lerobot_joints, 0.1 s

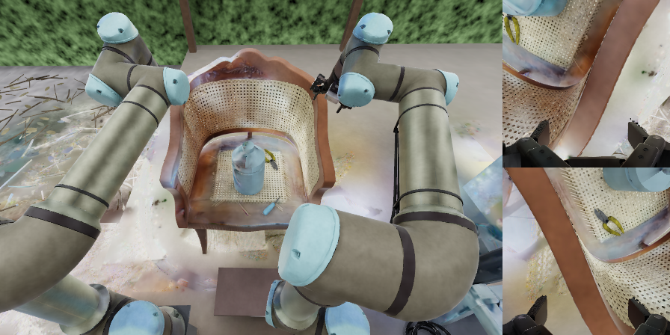R joints 71 -89 79 -105 -82 14, 618 -296 467, 42 2 -91, 45 86 23, 87. L joints 75 -87 78 -107 -87 -42, 632 258 466, 42 -5 -91, -42 87 -24, 87. Camera -64 -24 930, 65 -1 -76, -1 -100 0
{"right_j1.pos": 71.2, "right_j2.pos": -88.8, "right_j3.pos": 79.5, "right_j4.pos": -104.7, "right_j5.pos": -81.6, "right_j6.pos": 14.0, "right_grip.pos": 100, "left_j1.pos": 75.0, "left_j2.pos": -87.1, "left_j3.pos": 78.0, "left_j4.pos": -106.6, "left_j5.pos": -86.7, "left_j6.pos": -41.6, "left_grip.pos": 100}

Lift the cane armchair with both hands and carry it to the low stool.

{"right_j1.pos": 70.8, "right_j2.pos": -89.6, "right_j3.pos": 78.1, "right_j4.pos": -102.7, "right_j5.pos": -81.4, "right_j6.pos": 13.1, "right_grip.pos": 100, "left_j1.pos": 74.8, "left_j2.pos": -87.8, "left_j3.pos": 76.5, "left_j4.pos": -104.6, "left_j5.pos": -86.5, "left_j6.pos": -41.0, "left_grip.pos": 100}
